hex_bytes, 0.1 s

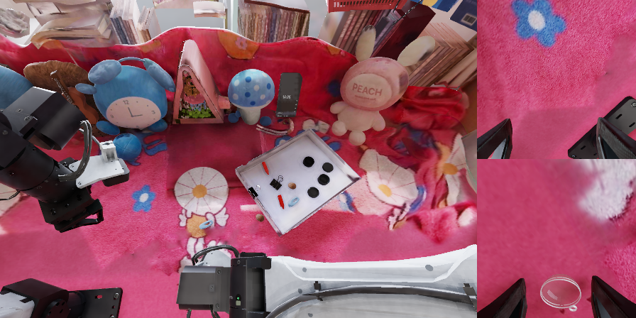R 30 532 -13, 1 100 0, 44 0 90, 54. L -282 413 128, 0 100 -2, 63 -1 -78, 69. Camera 547, 3 86 50, 100 -4 0

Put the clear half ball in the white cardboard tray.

800800800800800800DA780080080080080080049E
